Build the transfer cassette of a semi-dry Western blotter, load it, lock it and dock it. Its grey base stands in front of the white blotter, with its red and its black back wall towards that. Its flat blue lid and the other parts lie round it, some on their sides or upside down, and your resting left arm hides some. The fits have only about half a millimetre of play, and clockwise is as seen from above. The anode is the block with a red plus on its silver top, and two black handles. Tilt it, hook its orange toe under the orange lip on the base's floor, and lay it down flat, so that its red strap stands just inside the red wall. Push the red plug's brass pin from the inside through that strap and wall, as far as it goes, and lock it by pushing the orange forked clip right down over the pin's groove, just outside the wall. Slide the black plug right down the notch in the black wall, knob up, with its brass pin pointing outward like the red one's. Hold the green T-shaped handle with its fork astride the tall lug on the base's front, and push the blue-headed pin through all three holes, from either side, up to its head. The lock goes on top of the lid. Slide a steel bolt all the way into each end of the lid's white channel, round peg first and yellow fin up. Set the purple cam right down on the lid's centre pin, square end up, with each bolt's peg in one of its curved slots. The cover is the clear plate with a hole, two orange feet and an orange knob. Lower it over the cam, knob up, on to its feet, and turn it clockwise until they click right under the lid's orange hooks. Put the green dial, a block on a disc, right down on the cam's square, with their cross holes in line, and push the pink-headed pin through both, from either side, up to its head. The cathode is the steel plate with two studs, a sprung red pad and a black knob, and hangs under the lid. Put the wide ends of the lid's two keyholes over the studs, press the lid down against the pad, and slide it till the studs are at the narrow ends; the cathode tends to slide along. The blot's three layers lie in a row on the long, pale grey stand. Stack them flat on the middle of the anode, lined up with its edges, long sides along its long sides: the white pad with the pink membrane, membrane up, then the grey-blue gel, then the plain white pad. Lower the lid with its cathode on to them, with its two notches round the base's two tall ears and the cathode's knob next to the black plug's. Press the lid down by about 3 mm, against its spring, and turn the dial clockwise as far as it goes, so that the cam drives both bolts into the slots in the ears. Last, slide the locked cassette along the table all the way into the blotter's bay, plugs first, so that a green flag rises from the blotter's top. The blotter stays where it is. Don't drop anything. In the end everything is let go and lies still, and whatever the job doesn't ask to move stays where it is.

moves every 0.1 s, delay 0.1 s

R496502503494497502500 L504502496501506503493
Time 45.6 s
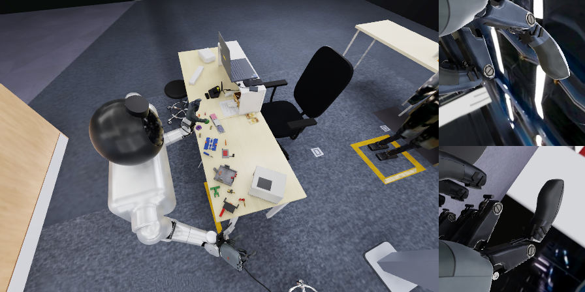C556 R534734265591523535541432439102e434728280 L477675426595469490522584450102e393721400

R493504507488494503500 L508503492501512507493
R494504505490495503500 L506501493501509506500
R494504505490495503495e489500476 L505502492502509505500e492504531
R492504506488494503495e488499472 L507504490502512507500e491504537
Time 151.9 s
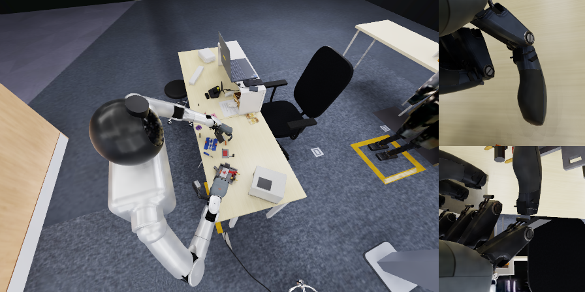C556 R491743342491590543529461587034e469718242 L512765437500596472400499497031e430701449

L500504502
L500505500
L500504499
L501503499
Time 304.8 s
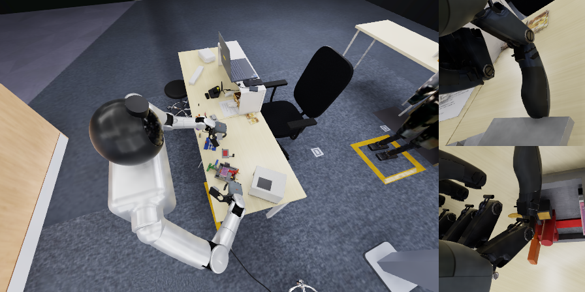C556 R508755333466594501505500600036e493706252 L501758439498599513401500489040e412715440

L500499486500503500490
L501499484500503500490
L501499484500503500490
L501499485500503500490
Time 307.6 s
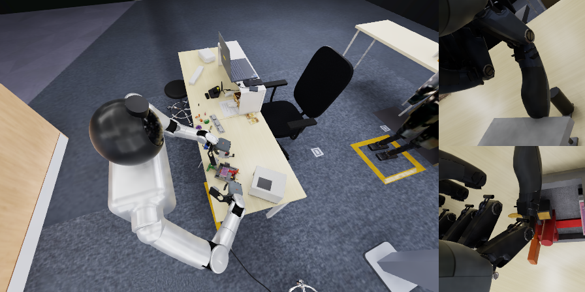C556 R508755333466594501505500600036e493706252 L505755399502599513401500516040e421716427

L502499486500503500490
L502499485500503500490
L502499488500503500490
L502498488500503500490
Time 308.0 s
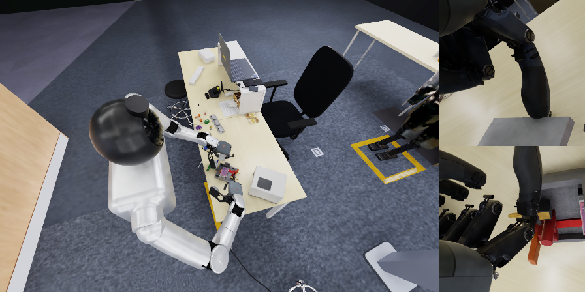C556 R508755333466594501505500600036e493706252 L505755394502599513402499520040e422715425

L502498487501503500490
L501498485500503500490
L502499485500503500490
L502499485500503500490e508496499
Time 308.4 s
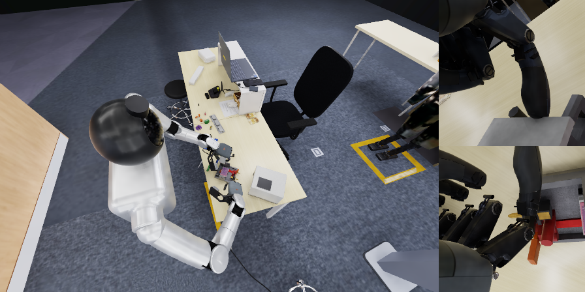C556 R508755333466594501505500600036e493706252 L506755388502599513403499524040e424715423

L502498485500503499490e508496499
L503498488501503499490
L502499489
L502498489500502500490
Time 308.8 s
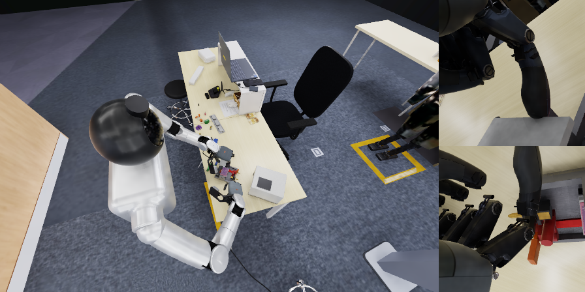C556 R508755333466594501505500600036e493706252 L506754383503599513404499528040e427713421

L501499490500503500490
L502499491
L502499492
L501498492500502499490
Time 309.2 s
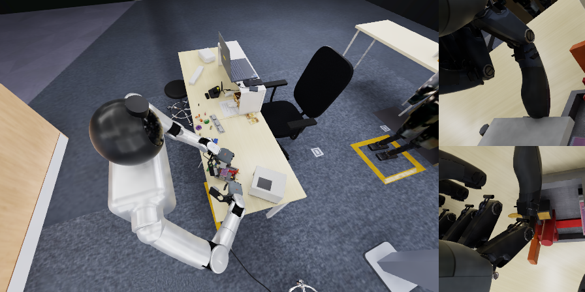C556 R508755333466594501505500600036e493706252 L507754379503599513405499530040e428713420

L501499492
L501499493
L501499494500501500490e507496502
L502499495e507495504
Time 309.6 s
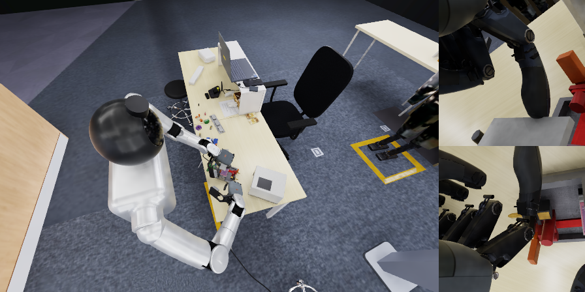C556 R508755333466594501505500600036e493706252 L507754375504599512405500532040e429712418

L503499499501501500490
L501500498
L500500496500502500490
L500500496
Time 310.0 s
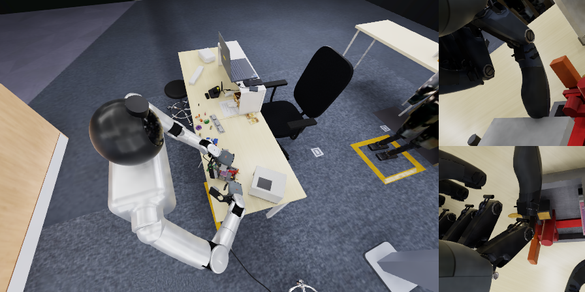C556 R508755333466594501505500600036e493706252 L507754374504599513406499534040e431711419

L501499497
L501499496
L501499496
L501499497
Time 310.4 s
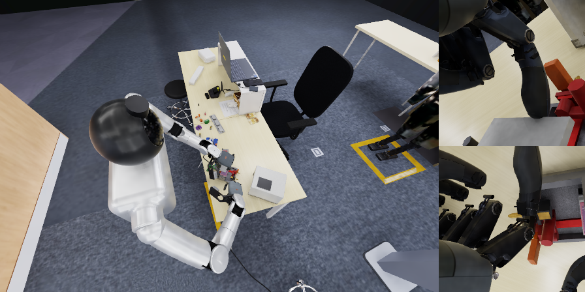C556 R508755333466594501505500600036e493706252 L507754373503599512406499535040e431711418

L501499497500501499490e505497503
L501500497e506496504
L502500499
L501500499
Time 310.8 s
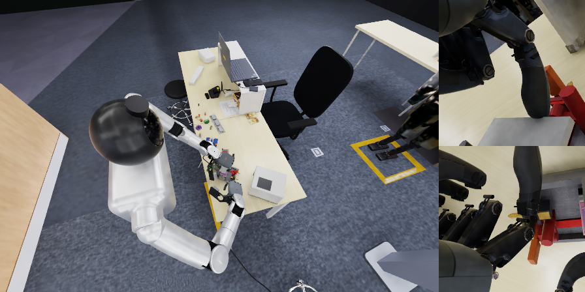C556 R508755333466594501505500600036e493706252 L507753371504599512407500536040e433710419

L501500498500501500490
hold
hold
hold
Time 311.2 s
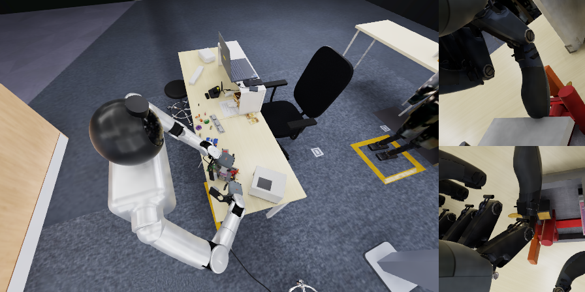C556 R508755333466594501505500600036e493706252 L508753371504599512407500536040e433710418

hold
L500503499
L500506499501500500490
L500507499
L500506499501499499490
L500506500
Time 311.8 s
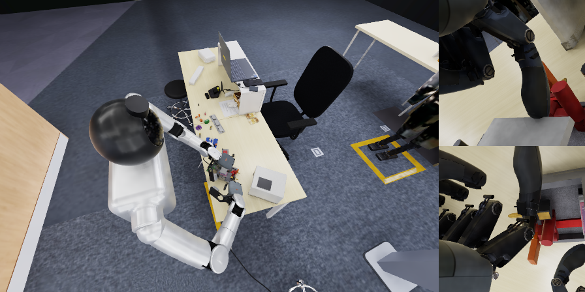C556 R508755333466594501505500600036e493706252 L508755370505599513407500536040e433710418

L499507500
L499506500
L499505500
L499505500
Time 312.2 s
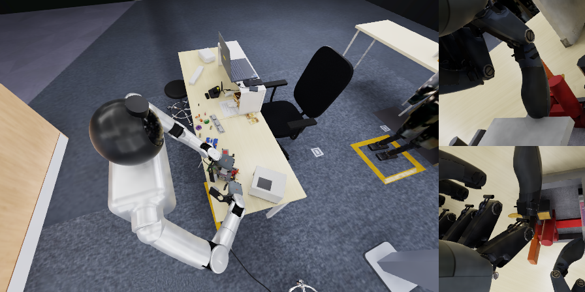C556 R508755333466594501505500600036e493706252 L508757370505599513406500535040e433710417

L499505500e503498503
L499505499e504497504
L501504503501499499490
L501503503
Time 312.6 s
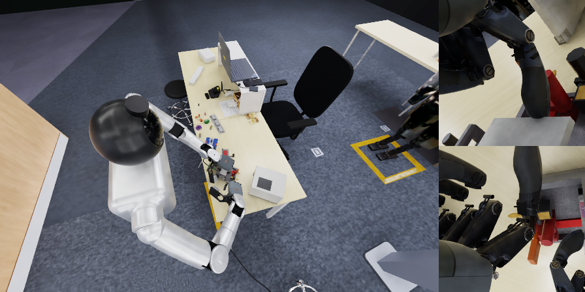C556 R508755333466594501505500600036e493706252 L508759369505599513407500536040e434709417

L500504503
L499505502
L499505501
L499504501
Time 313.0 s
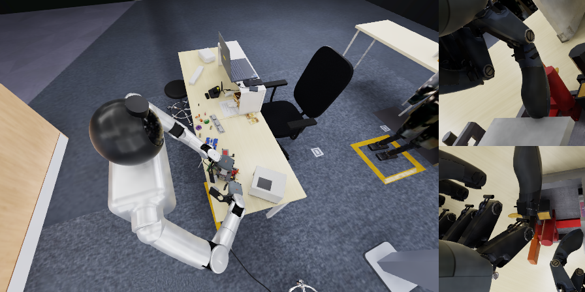C556 R508755333466594501505500600036e493706252 L508760370506599513406501535040e434709417

L499504500
L499504500
L499504500
L499502499e503497502
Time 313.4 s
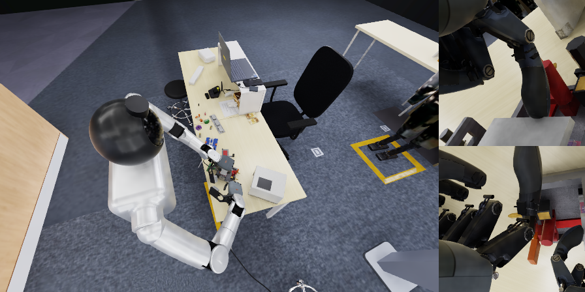C556 R508755333466594501505500600036e493706252 L508761370506599513406501534040e434709417

Le503498503
L501500503
L501501503
hold
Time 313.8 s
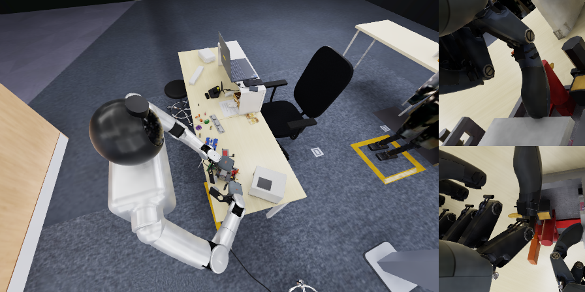C556 R508755333466594501505500600036e493706252 L508762370506599513406501535040e435709418

hold
hold
hold
hold
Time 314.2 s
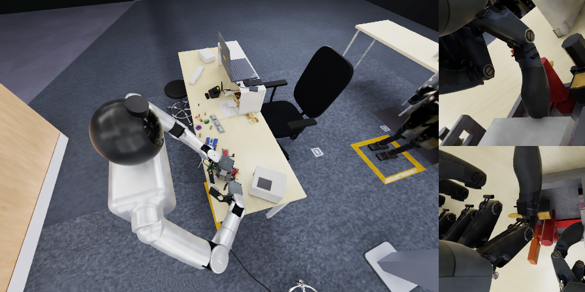C556 R508755333466594501505500600036e493706252 L508762370505599513406501535040e435709418

hold
L500501501
L500502501
L500503501
L500503501
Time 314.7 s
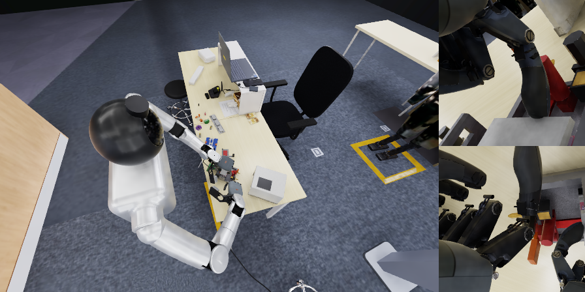C556 R508755333466594501505500600036e493706252 L508763371506599514406501534040e435709418

L500503500
L501503500
L501502500
hold
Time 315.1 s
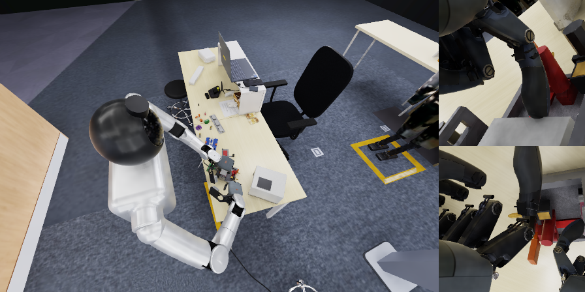C556 R508755333466594501505500600036e493706252 L508764372505599514406500534040e435709418

L500499498
L500499498
L500499498
L500499498
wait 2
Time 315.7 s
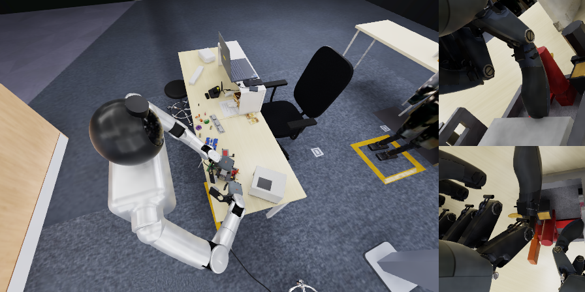C556 R508755333466594501505500600036e493706252 L508764371505599514406500534040e435709418

hold
L500500499
L500501498
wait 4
L500500501500500499528
L500500500500500499528
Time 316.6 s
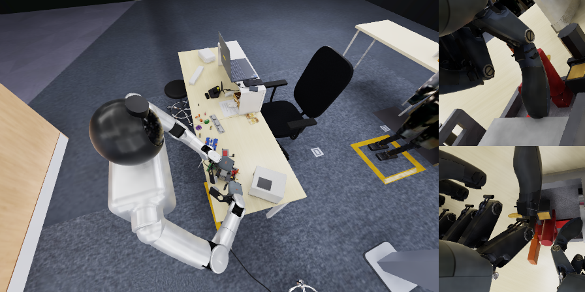C556 R508755333466594501505500600036e493706252 L508764371506599513406501535040e435709417

L499501501500500500519
L499501501500499500507
L499501501500499500505
hold
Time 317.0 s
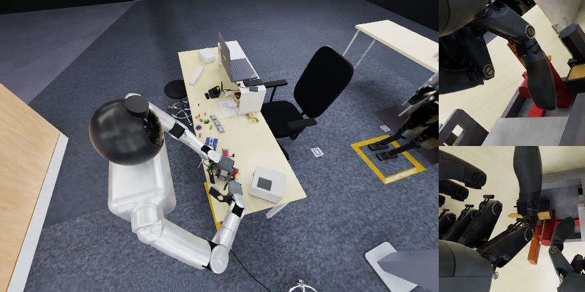C556 R508755333466594501505500600036e493706252 L508764371506599513406501534055e435709417

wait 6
L500501500
L500501500500500500460
L500501501500500500460
L500501500500501500466
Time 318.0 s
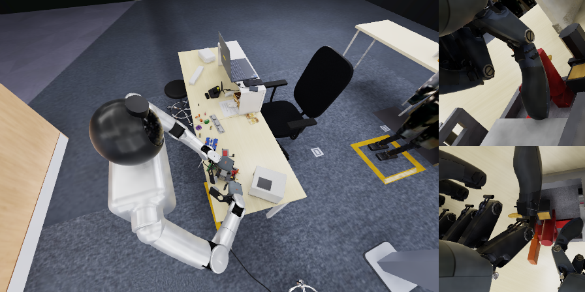C556 R508755333466594501505500600036e493706252 L508764371506599513406502534039e435709417

L500501500500501500466
L500501500500500500466
L499501500
L499500500
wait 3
L499500501
hold
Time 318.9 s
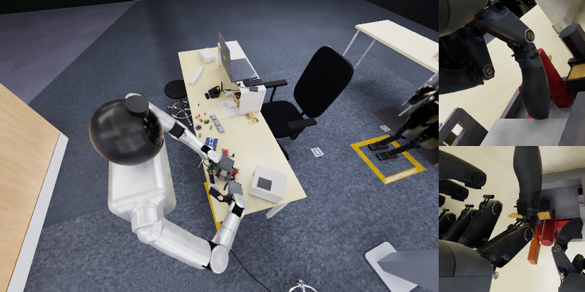C556 R508755333466594501505500600036e493706252 L508764371507599513406502534040e434709417

hold
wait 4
L500500500500500500528
L500500500500500500528
L500500500500500500518
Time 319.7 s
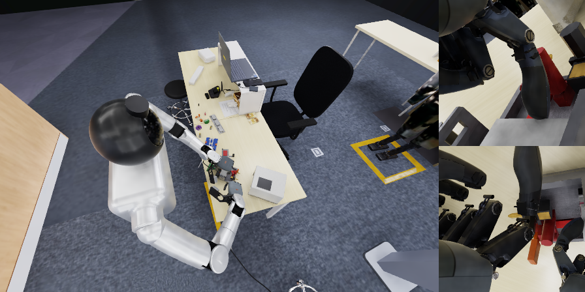C556 R508755333466594501505500600036e493706252 L508764371507599513406502534046e434709418

L500499499500500500507
L500499499500500500505
hold
hold
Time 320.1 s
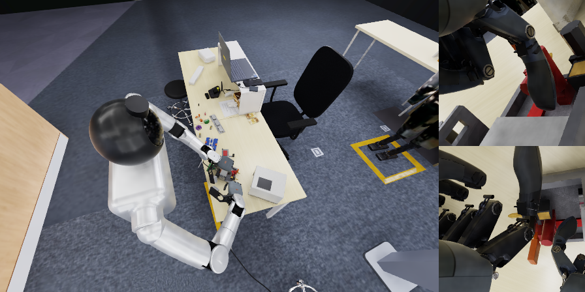C556 R508755333466594501505500600036e493706252 L508764371506599513406501534055e434709418

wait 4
L500490500
L500481500
L499475506500499500500
L497472511500499501500
L496482514500498502496
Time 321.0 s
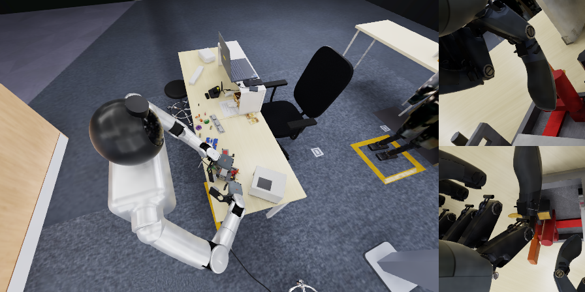C556 R508755333466594501505500600036e493706252 L506756371505599513406500534055e434709421

L496492515
L494497515500498502500
L493499514500498503500
L493498514
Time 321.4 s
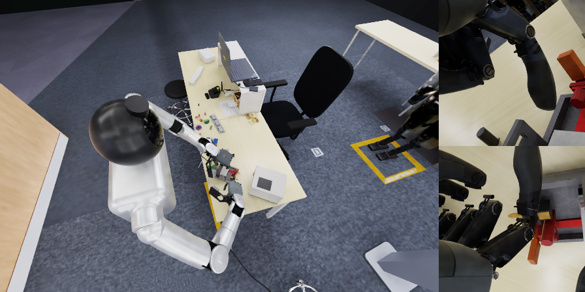C556 R508755333466594501505500600036e493706252 L504752376502599513405498533055e432710426

L494498513500498502500
L494499514500498502500
L493499514500498502500
L493500515500498502500e489505504
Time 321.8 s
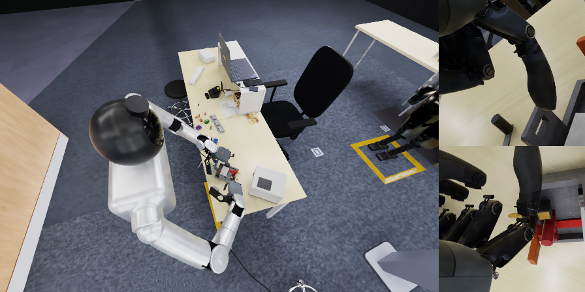C556 R508755333466594501505500600036e493706252 L501751381499599513405495531055e429711429

L493500514500498502500e489506503
L492500513500498503500
L494500511
L495500512500498502500
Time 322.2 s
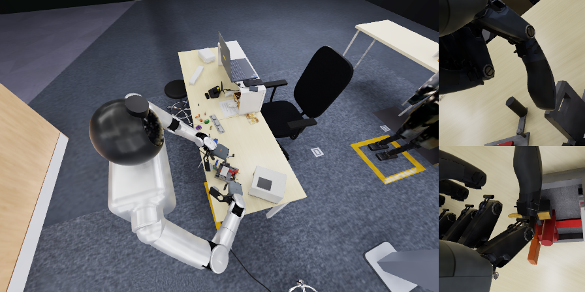C556 R508755333466594501505500600036e493706252 L498751386496599513405492529055e426712431

L493500514500498502500
L493500515500498502500
L493501514500498503500
L493500514500498502500e490504502
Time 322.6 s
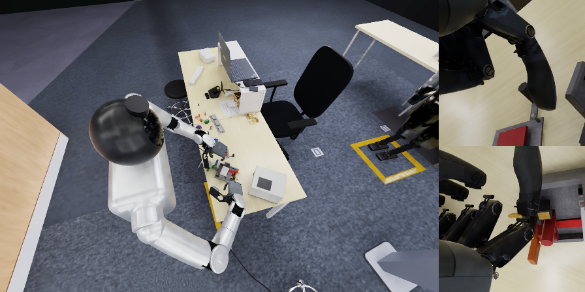C556 R508755333466594501505500600036e493706252 L495751390492599513404489527055e423713434

L493500515500498502500e489504502
L492501514499498503500
L493501514500498502490
L493501514500498502490
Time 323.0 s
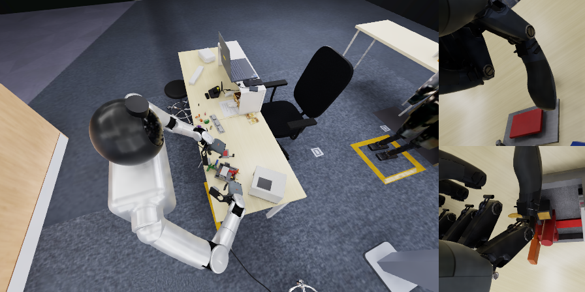C556 R508755333466594501505500600036e493706252 L493751395489599512404486525055e420714435

L492501514500498503500
L492501515
L493501515500498502500
L495502511
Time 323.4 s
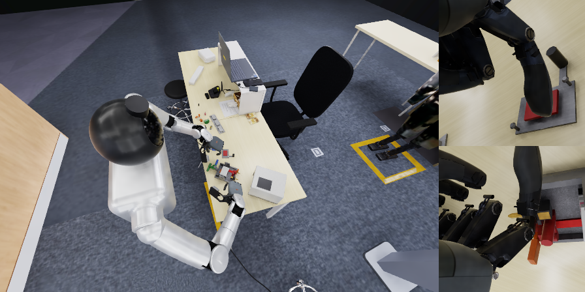C556 R508755333466594501505500600036e493706252 L489751401486598512404483523047e417714438

L495501511500499502494
L493501513500499502494
L493501515500498502500
L492501514500498503500
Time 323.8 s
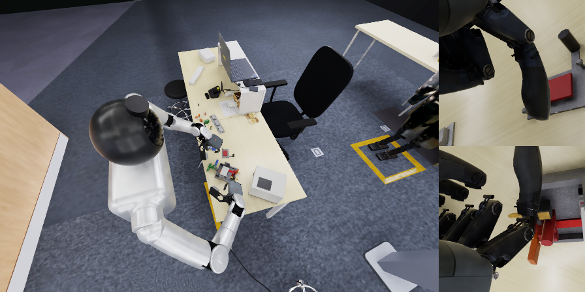C556 R508755333466594501505500600036e493706252 L487751404483598511404481522041e415714440

L492501514500498502500
L495501511
L494501511500499502500
L494500512499498502500
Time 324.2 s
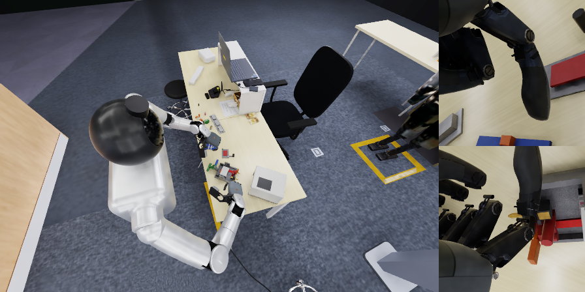C556 R508755333466594501505500600036e493706252 L484751409480597511404478520041e412714443

L493501514500498502500
L492502514500498503500
L492501514500498503500
L493501514
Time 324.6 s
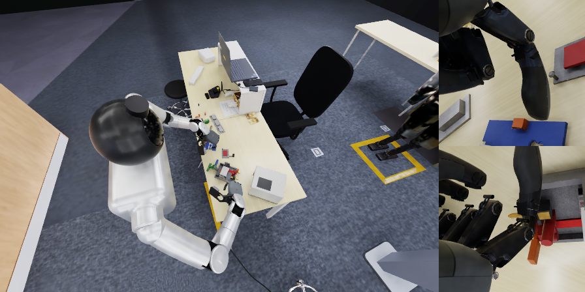C556 R508755333466594501505500600036e493706252 L481752414476597510405475517041e409713446

L493501514500499502500e495494513
L495500510
L496500511501499501494
L495500512500498502494
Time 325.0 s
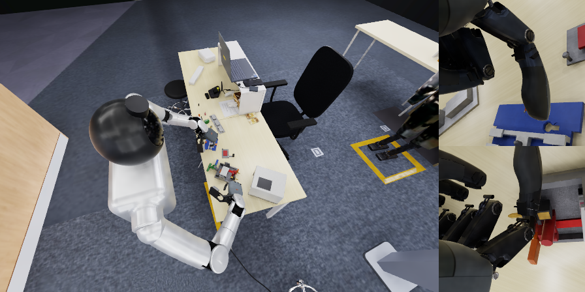C556 R508755333466594501505500600036e493706252 L478752418473596509405472517041e407712449

L493501514500498502500
L492501514500498502500
L492501514
L495500511500499502500e497493511
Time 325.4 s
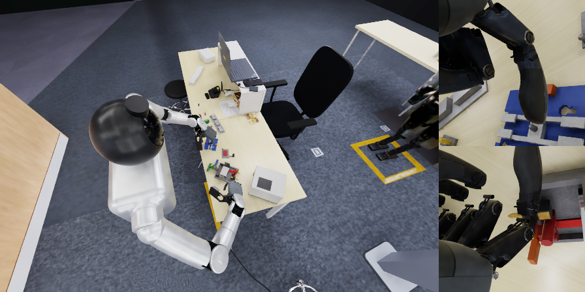C556 R508755333466594501505500600036e493706252 L475752423470595508406469514035e405711452

L495500511500498502494e498493512
L495500514501498502494
L493501515
L493501515500498502500
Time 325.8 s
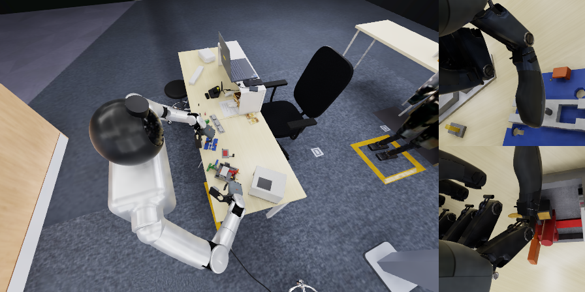C556 R508755333466594501505500600036e493706252 L472753427467594507407467513029e403709456

L493501514500498502500
L494501511
L494501511500499502500
L494501513500498502500
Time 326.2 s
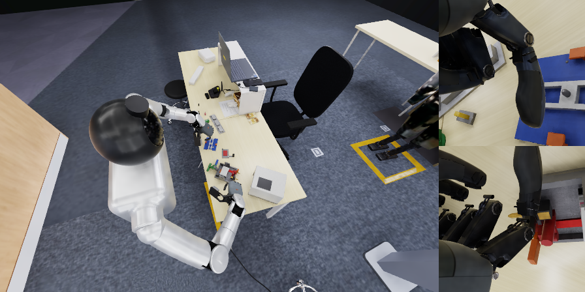C556 R508755333466594501505500600036e493706252 L470753432465593507407464512029e401707458

L493502515500498503500e496490513
L492502514500498503500e496489514
L493501516
L493502515501498502500
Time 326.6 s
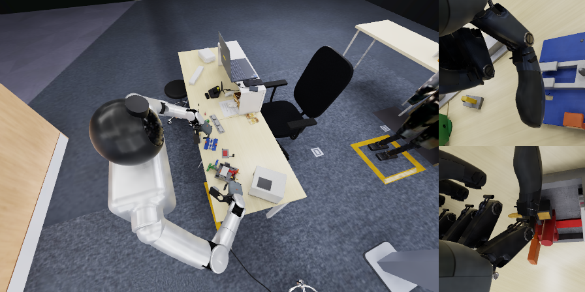C556 R508755333466594501505500600036e493706252 L467753437462592505408461510029e399704462

L493502513500498503500
L494502513500498502494
L493503514500498502494
L492503515
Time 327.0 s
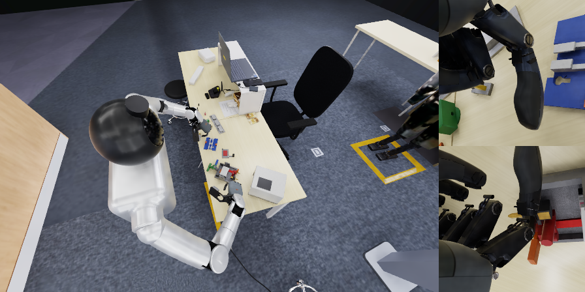C556 R508755333466594501505500600036e493706252 L464754441459591505409458508024e397702465

L493503515500498502500e496489511
L493503515501498503500e498489510
L494502514
L497501509
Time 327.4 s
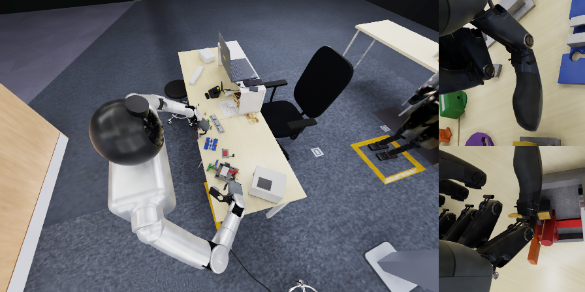C556 R508755333466594501505500600036e493706252 L461755446456590504411456506023e395699468

L496502508500499501500
L495502509500498502500
L495502510
L496502510500499501500
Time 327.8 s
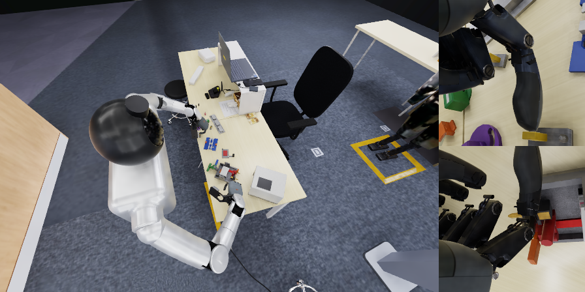C556 R508755333466594501505500600036e493706252 L459756449454589503411454505023e394697469

L496502509500499501500
L496502508501499501500
L497502507501499501500
L497502507
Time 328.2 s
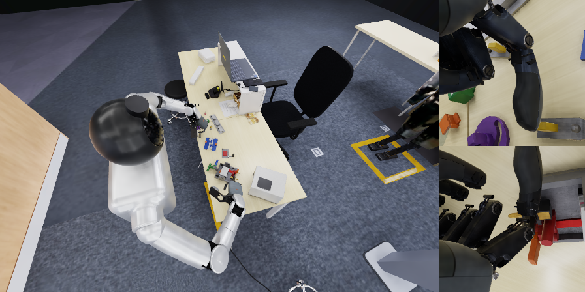C556 R508755333466594501505500600036e493706252 L458757452453588503412453504023e393696470

L497501506500499501500e500494505
L497501506e500494505
L499500507
L499500506
